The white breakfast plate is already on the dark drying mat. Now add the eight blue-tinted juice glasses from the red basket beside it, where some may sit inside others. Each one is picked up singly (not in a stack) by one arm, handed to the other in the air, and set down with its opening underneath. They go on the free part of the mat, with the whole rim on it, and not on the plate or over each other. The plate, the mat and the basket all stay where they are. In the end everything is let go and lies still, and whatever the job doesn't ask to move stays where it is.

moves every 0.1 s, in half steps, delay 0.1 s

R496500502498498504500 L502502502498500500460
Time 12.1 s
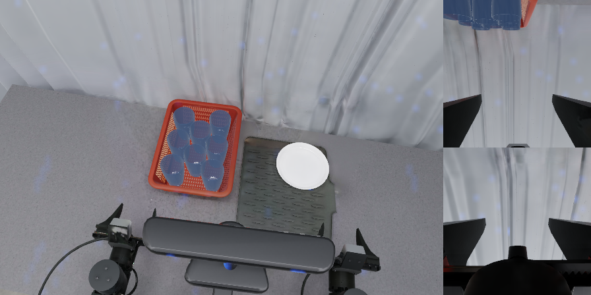C561 R578697304518499598402501518084 L450697319513508599401500513084

R493500507499496508500 L505504506496500500460
R485500514496494517500 L509504513494498501460
R480494520497490524500 L512502517492496499473
R474486525497488532500 L515502525488494499486
R467478530498486538500 L517506530486494499500
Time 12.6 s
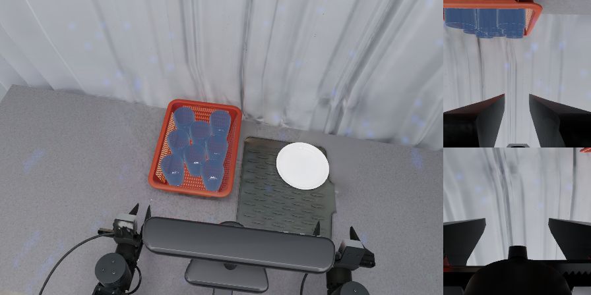C561 R576700307514507599401491514084 L453700321514515598401500514026

R463478534496484541500 L524508538482494498500
R465480534496484543500 L528510541480492498500
R464480536496482543500 L533512545478492498500
R462480536496482543500 L531516545476492499500
R462480536496482543500 L533518545474492499500
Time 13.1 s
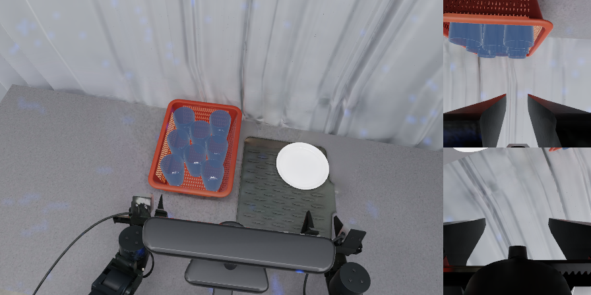C561 R568701314498516599408461505084 L460704330510534593401502510025

R464482536496484543500 L533522545472492499500
R464482536496484543500 L533528543470492499500
R462480538496482543500 L532530541470492499500
R462480538496482543500 L532530541470494501500
R462480538496482543500 L532530541470494501500
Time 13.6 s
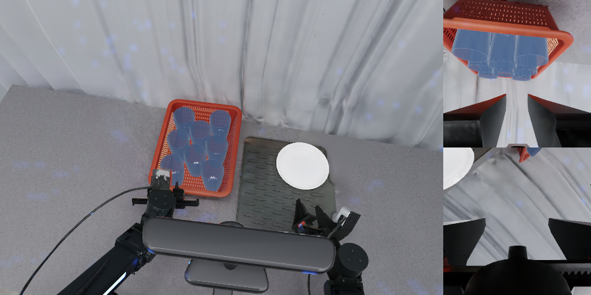C561 R560701322479520596427432498084 L469710341507555583400505505025

R464480538494484543500 L534532539468494501500
R464482538494482543500 L536532536468494499500
R464482538494482543500 L536534536468494499500
R462482536494482543500 L536534536468494501500
R464482536496484541500 L534534535468496501500
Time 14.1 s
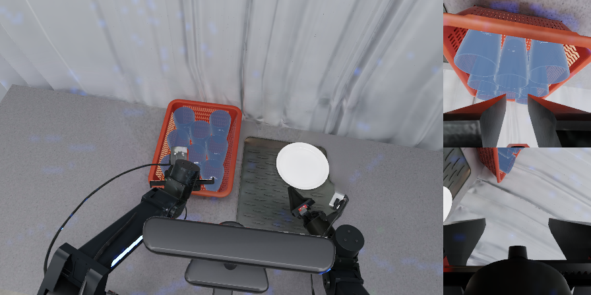C561 R551701330459516590457410497084 L479716354503575566400505498025

R465484534496484539500 L529532527470496501500
R477486527499490526500 L518526514478498502500
R478484524499490524500 L513522511482498502500
R479488526499490526500 L513520513482498502500
R476490525499488524500 L513518513484498502500
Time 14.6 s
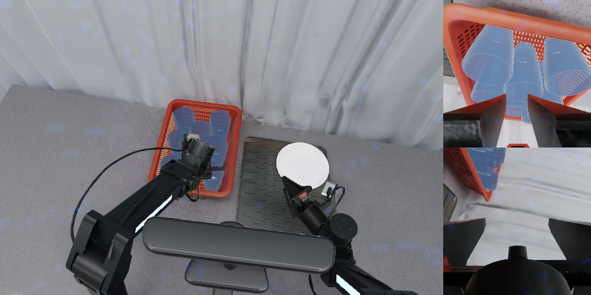C561 R545701336449510586478402499084 L485720359502584554400505496025

R484488516500492516500 L505516506488498501500
R488488515499494514500 L502516504490498503500
R488494515499494514500 L505514506492498503500
R486494518499494514500 L505516506492498501500
R486492516499494512500 L505514506492498501500
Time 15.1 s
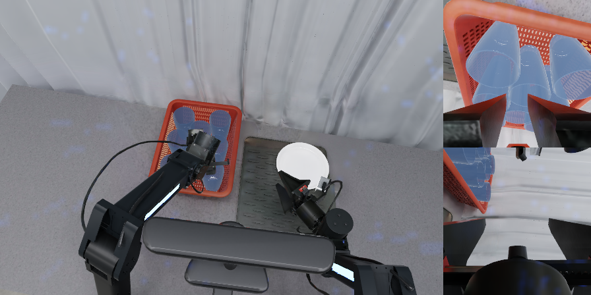C561 R542701339444505583492400501084 L487722361501588548400504494025

R488494515499494512500 L504514504492500501500
R489496513499494512500 L502514504492500503500
R493496511501496508500 L500512500494500503500
R495494509 L498510498
R497496506 L498510498
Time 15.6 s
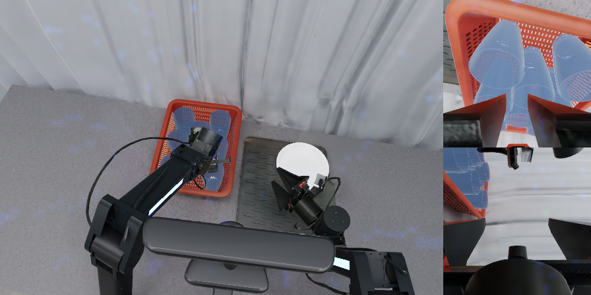C561 R540700340441502581500400503084 L488722362501589545400504494025

R497498506 L498510498
R497498506 L498510498
R497498506 L498510498
R498498504 L498508500
L498504500
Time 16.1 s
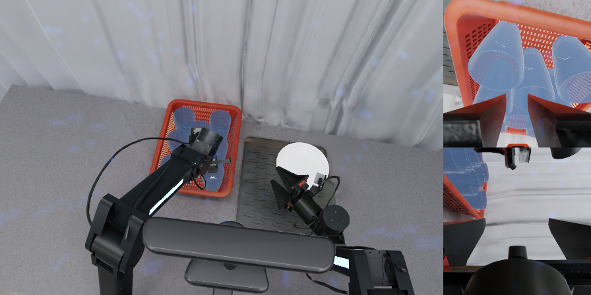C561 R539700341441501581500400502084 L488723362501589545400504494025

hold
hold
hold
L498520500
L498536500
L500542500
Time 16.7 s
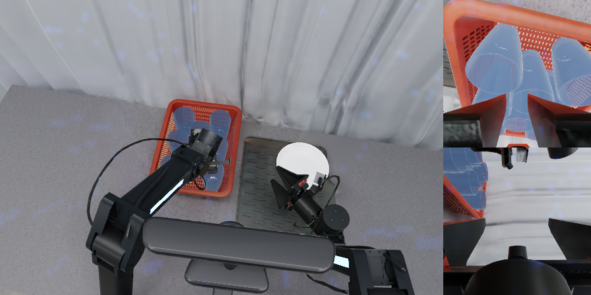C561 R539700341441501580500400502084 L487727362500590544400503494025

L502522502
L502516504
L502516504
L500520502
L500518502
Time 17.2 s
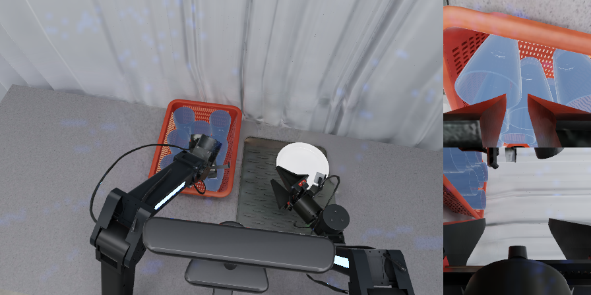C561 R539700341441501580500400502084 L488732362500590544400503494025

L500516502
L500516502
L500514502
L500510500
L502506500
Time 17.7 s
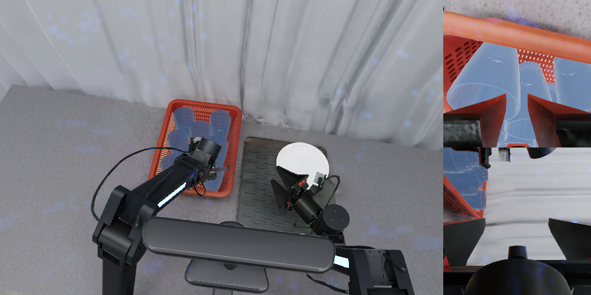C561 R539700341441501580500400502084 L487736362500590544400503493025

hold
hold
hold
L500500500500500500476
L500500500500500500476
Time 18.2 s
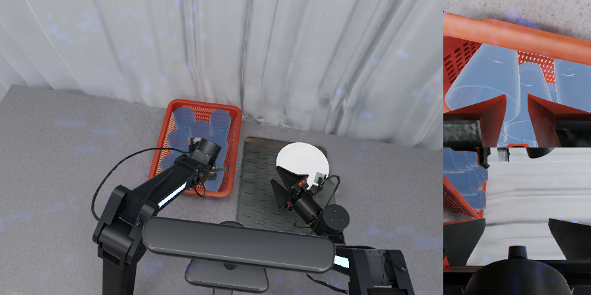C561 R539700341441501580500400502084 L487736362500590544400503493011

L500500500500500500490
hold
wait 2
L500490500
L500480500
L500452500
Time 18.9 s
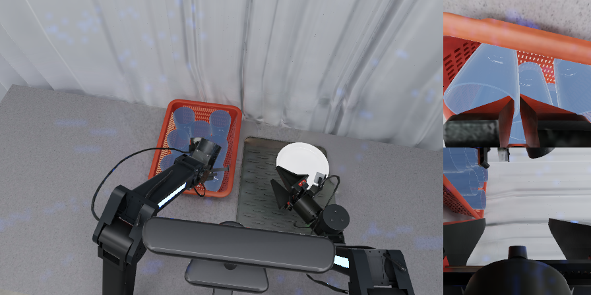C561 R539700341441501580500400502084 L487735362500590544400503493006

L500428500
L502414500502500496496
L504416498501500494496
L502430496499500494496
L506430497498500484496
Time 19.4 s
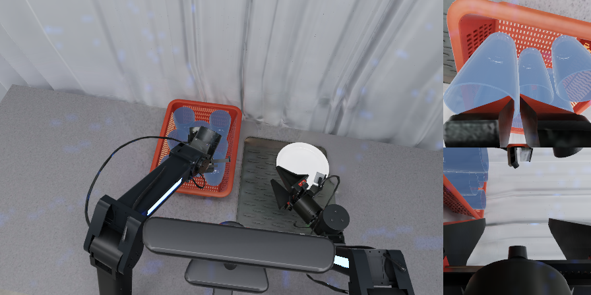C561 R539700341441501580500400502084 L488719362503590544400506494006

L508424497499502476496
L514424497500502464496
L520430496502504458496
L524442496499504454496
L526446495501504454496
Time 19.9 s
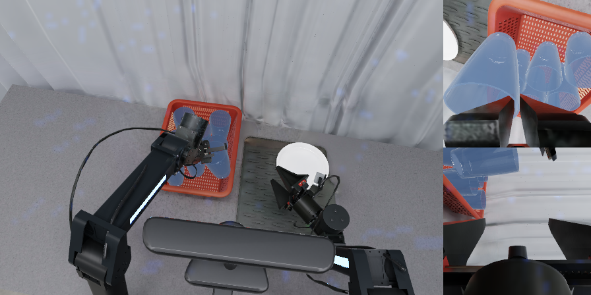C561 R539700341441501580500400502084 L490706361523588542404528495006

L528454497501504452496
L528460499503506451496
L528470499503506451496
R500498502 L528476499503506451496
R501494506 L528480499505506449496
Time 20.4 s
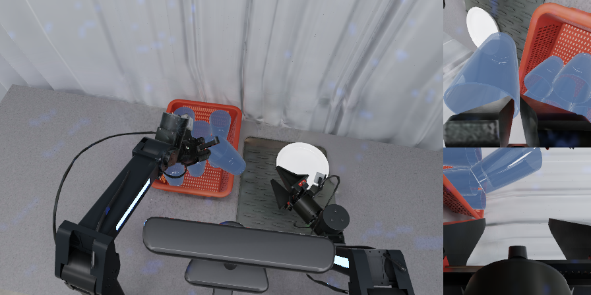C561 R539700341441501580500400502084 L495701359553575539420559496006

R501490510 L528480501505506449496
R499488512 L528476501507506449496
R497486514 L528474501507506449496
R494484517 L528474501507508449496
R490484519 L526474501507508449496
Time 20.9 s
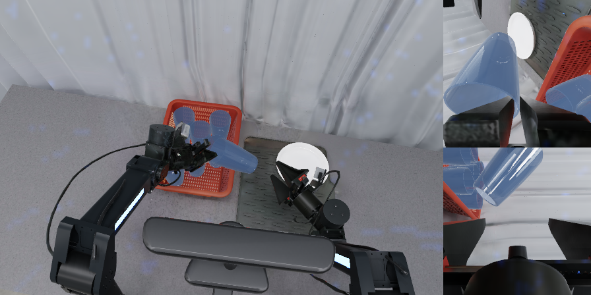C561 R539696344440501580500400501084 L500701358579548538450586497006

R486484522 L524478497505508449496
R483484526 L524476497505506449496
R479484526 L524474497507506451496
R476486525 L522472498507508451496
R476492523 L518472496508508457496
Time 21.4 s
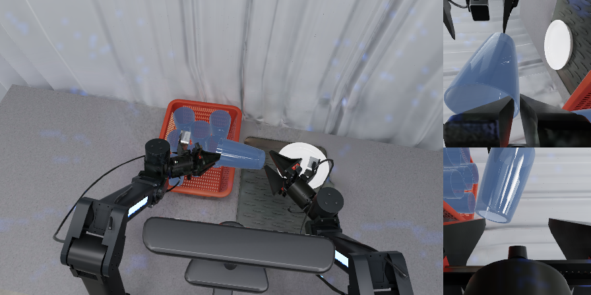C561 R533692350439500579501400501084 L505702358592516535484599497006

R478496518 L514472495506506465496
R481500510 L511472491506506477496
R474504503 L513476487506508485496
R470508499496492500500 L514480484507510491496
R466508498496490500500 L516482482507510491496
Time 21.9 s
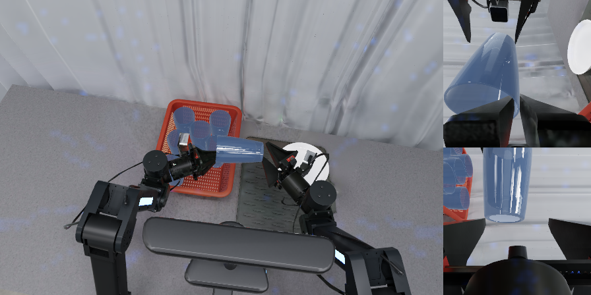C561 R532690354445500583500400500084 L504701360592501538500600496006

R467508491496490500500 L518482480507512493496
R465508490496488500500 L520480478508514495496
R459510490494486501500 L520480476508514497496
R459510488494484501500 L522480476508514499496
R458510486494484501500 L523482473508516499496
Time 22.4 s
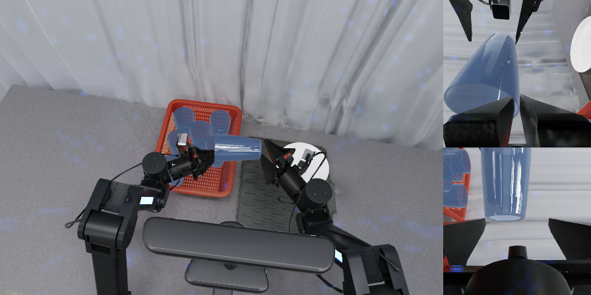C561 R531690356447500585500400499084 L503701361591499541502600496006

R456510484496482500500 L525482471508516499496
R456508484496482500500 L525482471510518499496
R458508482496480500500 L525482469510518499496
R458508480496480500500 L527480469510518499496
R460508480494480501500 L527480469510518499496
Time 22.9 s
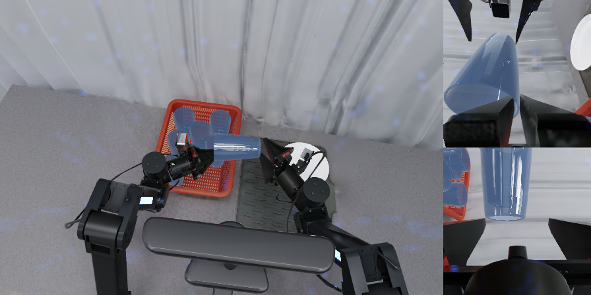C561 R531690357448500586500400499084 L503701362591500542502600496006

R460508480494480501500 L527480469510520499496
R459510478494480501500 L527482467510520499496
R459510478496480500500 L527482467510520499496
R459510478496480500500 L527482467510520499496
R477512476496480500500 L527482467510520499496
R495514474496480500500 L527482467510520499496
R519518474494480501500 L527482469508518499496
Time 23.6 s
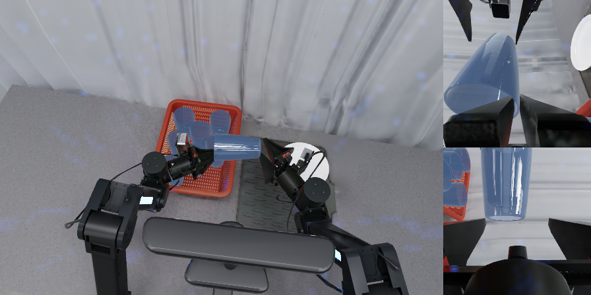C561 R531690356446500584499400499084 L504701361592499540502600496006

R546518481494488501500 L518482478508512499496
R548512493 L498490502
R523508494 L491496511502494500496
R494506497 L495498509
R480508502 L498498504
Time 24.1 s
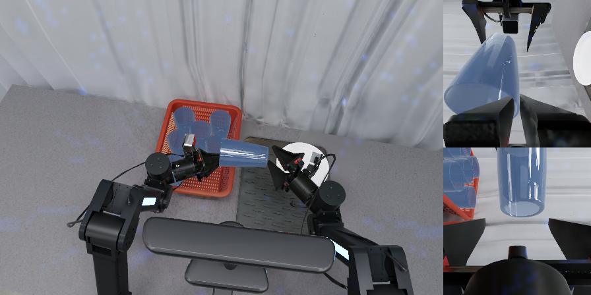C561 R536694353440502580499400502084 L508699356595498532503600499006

R470504503
R468500505
R475498507
R481500508
R487500507
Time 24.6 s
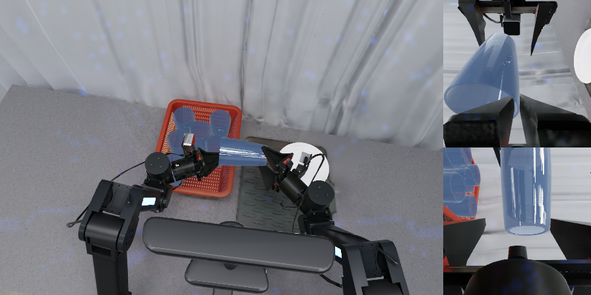C561 R529694353439502579500400502084 L507698357595498533503600500006

R488500505
R488502505
R488502505
R488502505
R490502505
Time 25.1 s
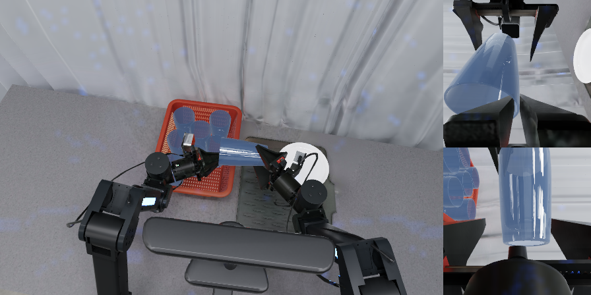C561 R525694353439501579500400502084 L507699357594498533503600499006

R496502504
R502504502
R502504502
R502502502
R502504502
R502504502
R502502502
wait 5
R502502502500502500460
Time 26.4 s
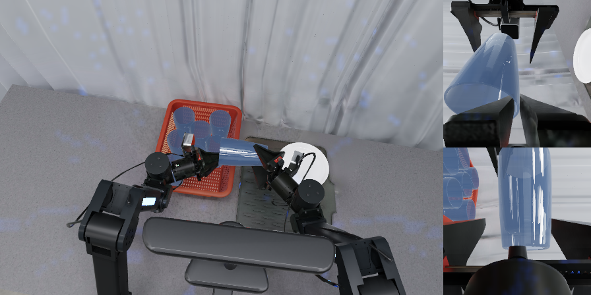C561 R525694354440502580500400502084 L507699357594498533502600499006

R502502500500502500460
R500508500498500500460 L500496502
R500510500496500500460 L500494502
R500510498496500500460 L500494500
R500508498496500500460 L500494500
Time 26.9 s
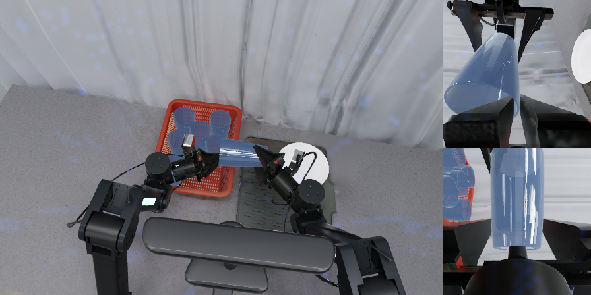C561 R525692354440499580500400499063 L507700357594499533502600498006

R500508498 L500494500
R500508500 L500494500
R500508500 L500494500
R500508500 L500496500
R500508500 L500496500
R500506500 L500496500
R500506500 L500496500
R500506500 L498496500
R502506500 L494496501502500500519
R506506499 L488496501502500500519
R514504499500498496490 L470502505500500502512
R522498498505498493490 L453506511
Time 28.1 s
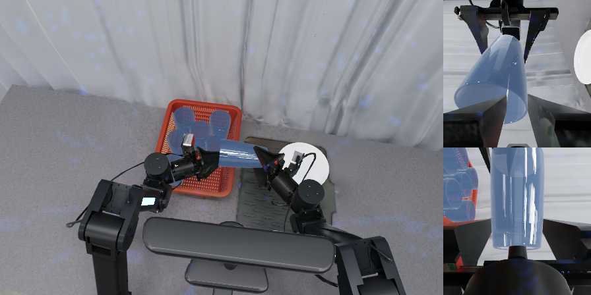C561 R525694353439501579501400503063 L507698355596497529503600500024

R535500504506502485490 L434512519501496510500
R537498510508502479490 L428518522502496516500
R530490515511500471490 L439530516501502526500
R514460519523494465490 L456556505494508535500
R506456523526490459490 L466564500492510539500
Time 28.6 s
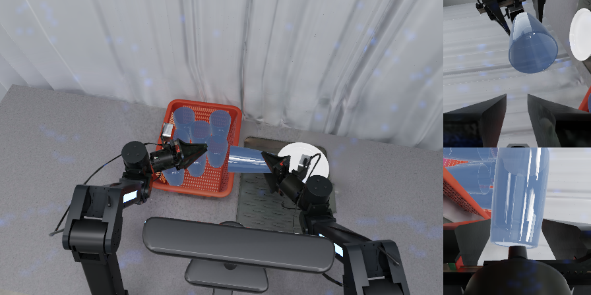C561 R533703355442520579483402513063 L492696362595506532489598514024

R505464526523490455490 L470566497494512541500
R505468528521492454490 L467568495494512541500
R507466531523492453490 L469566489494512543500
R510466535523492453490 L468566487494510543500
R510466537523492455490 L468568485494508543500
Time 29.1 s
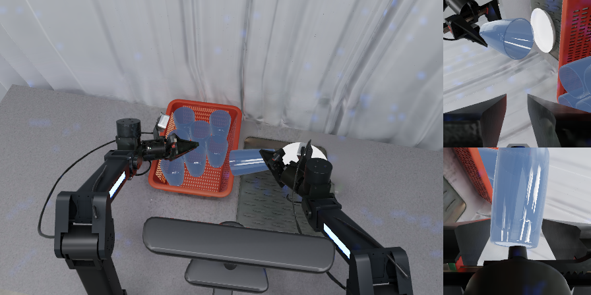C561 R536706359448541575449415511063 L485702366590532528460588527024

R508468537521492456490 L466564483494510541500
R506468538521492454490 L466560483496510541500
R505470544521492454490 L466558481494510541500
R505472548521492456490 L466558483494510543500
R506478558521492456490 L466556481494510541500
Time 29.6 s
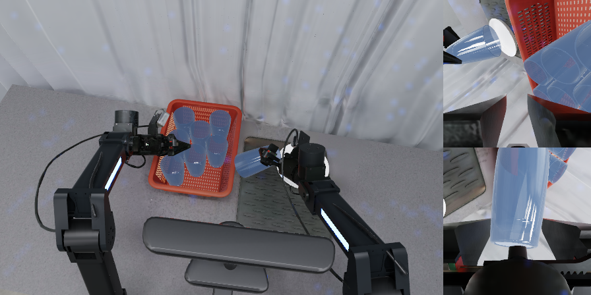C561 R539709363460557572423436508063 L478708369579554529439569538024

R505482568522492458490 L464556480494510541500
R504490578522494459490 L467554477494510539500
R503496584522494461490 L467554477492508539500
R499482570521494474490 L477546474489506527500
R500480572521494474490 L479544472489506525500
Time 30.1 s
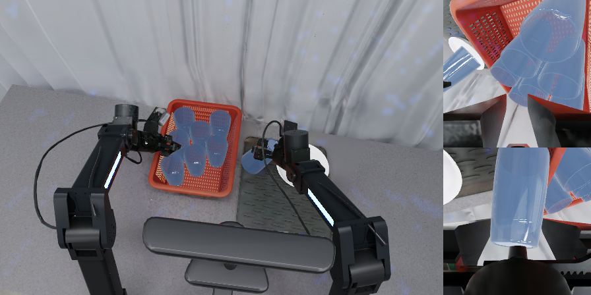C561 R541719374478569568405468502063 L469714372559574533422540549024

R499484583523494471490 L477546472489508529500
R498484577524496475490 L479544472489506525500
R498492573522496476490 L477544472489506527500
R498492577522496478490 L475546472489508529500
R495488569520496482490 L479542472489506525500
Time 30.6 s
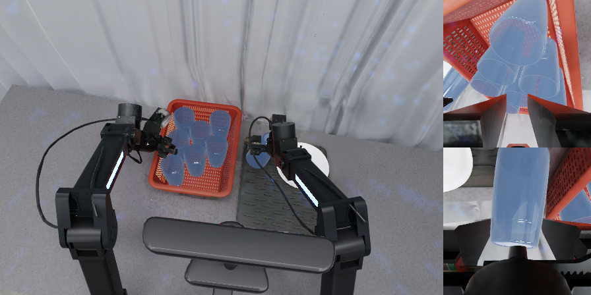C561 R542726384490572568401488498063 L465717374545581537418521553024

R496486557521496488490 L483540472488506521500
R493482553523498492490 L485540471488504517500
R493480553523498494490 L487538469486504516500
R491472551524498496490 L488536467485504514500
R491460547524498499490 L492532467483502508500
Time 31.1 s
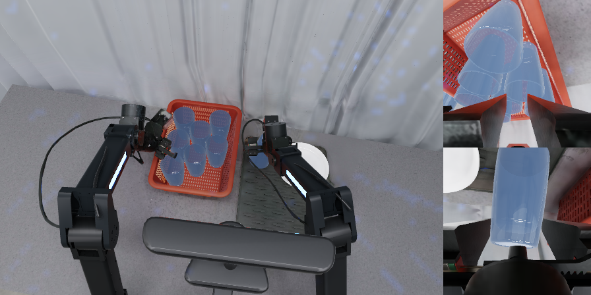C561 R543736389497574567400500496063 L461720376533585540418504557024

R490458543524498501490 L494532464483502506500
R490460541523500504490 L494530464483502506500
R490466539523500504490 L494532464483502506500
R490470537521500504490 L496532464483502506500
R492476537521500504490 L496532464483502506500
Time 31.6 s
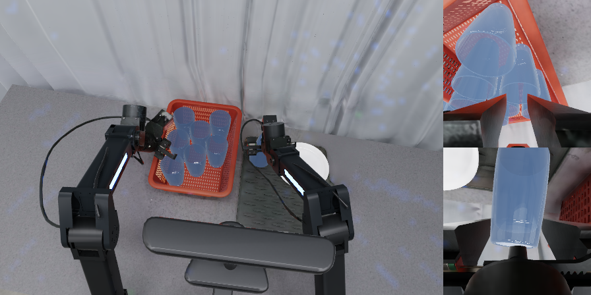C561 R543736391498573569400502496063 L460721376530586541418501558024

R491478533519498504490 L496530464483502506500
R491478531517498504490 L496528464480500504500
R493478525515498505490 L498530462480500502500
R492480523515500505490 L500530462480500502500
R492480523515498505490 L500530462480500500500
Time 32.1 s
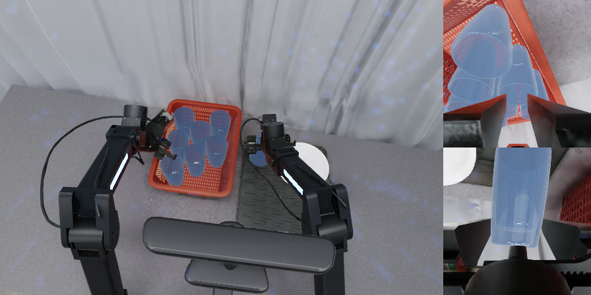C561 R542736392498571571400502496063 L459721376527586542419498558024

R494480523513498505490 L500528462480500500500
R492480521513498505490 L499524468484500500500
R492480521513498505490 L500518478488500499500
R494482519511500505490 L501510488492500499500
R494482515508500503490 L501504494
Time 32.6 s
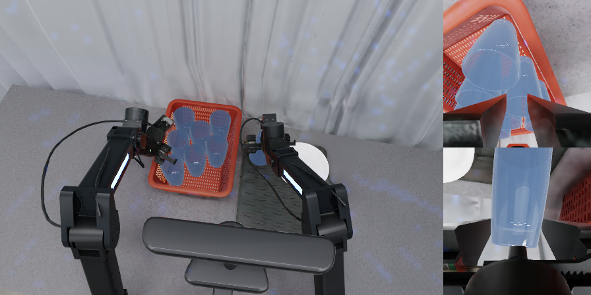C561 R542736393498569572400502496063 L459724372527589536419502558024

R495484511506498501490
R497486510
R497486508
R501488506
R502490504
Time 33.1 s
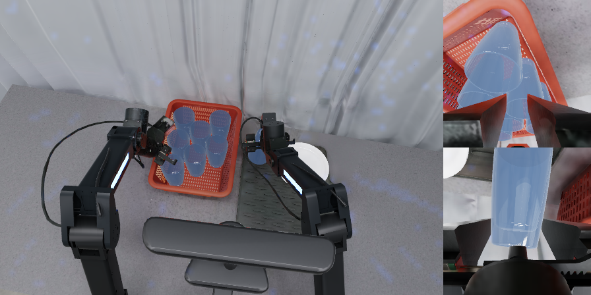C561 R541735395496567574400500494063 L459724372528590534419503558024

R502492502
R502494502
R502494502
R502494502
R500496502
hold
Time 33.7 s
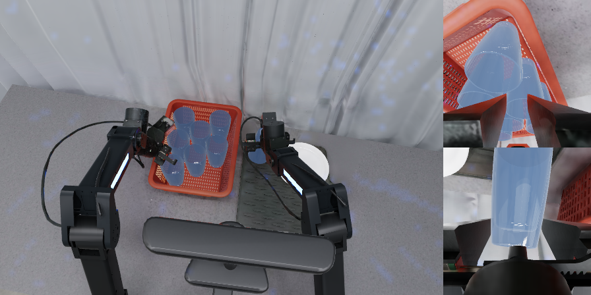C561 R542735395497567574400501495063 L459724372528590534419503558024

hold
hold
R498498504514500495490 L500516500
R499496508525500487490 L500532500
R495498509527500485490 L500540500
R495500507521498490490 L500532504
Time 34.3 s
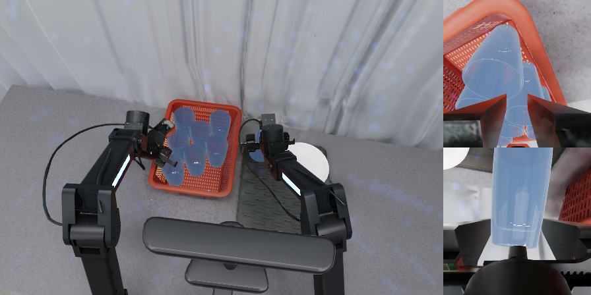C561 R541734396500558581400507495063 L459729371528590533419503558024

R499502506517498492490 L501524506
R500506504510500495490 L500514504
R500512500 L500512502
R498518496 L500512502
R498520496 L500516502
